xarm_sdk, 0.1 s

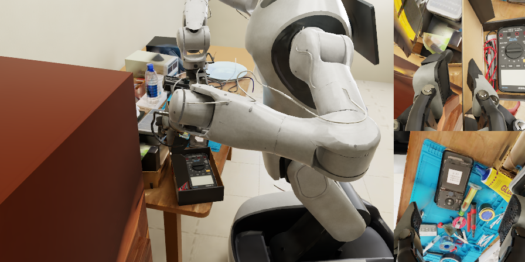R 286 -55 154, -2 19 -98, 99 11 0, 97. L 374 196 236, 26 -72 -65, -96 -11 -27, 16. Camera 349 1063 786, -5 -84 -54, -100 6 0
right.set_servo_cartesian([286.1, -54.9, 153.5, 179.9, -10.9, 96.3])
right.set_gripper_position(683)
left.set_servo_cartesian([373.8, 195.8, 235.5, -157.4, -45.6, -100.2])
left.set_gripper_position(112)

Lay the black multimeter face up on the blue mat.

right.set_servo_cartesian([285.5, -46.8, 150.0, 180.0, -10.5, 96.7])
right.set_gripper_position(673)
left.set_servo_cartesian([372.6, 194.9, 239.4, -156.9, -45.6, -100.6])
left.set_gripper_position(117)
